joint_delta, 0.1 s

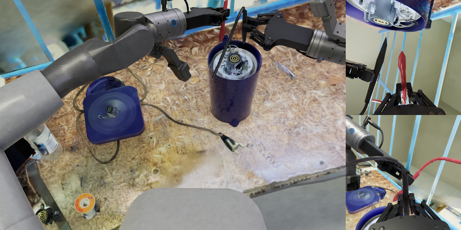R joints 94 48 -97 -69 87 -14 47, 590 -75 314, 34 94 4, 92 -34 21, 11. L joints -117 32 107 -81 50 -21 -5, 623 -21 321, 64 -68 -35, 63 73 -27, 10. Camera -4 -9 845, 54 13 -83, 9 -99 -9

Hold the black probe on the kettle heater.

R491495497512499491507489 L509507506486508513500490
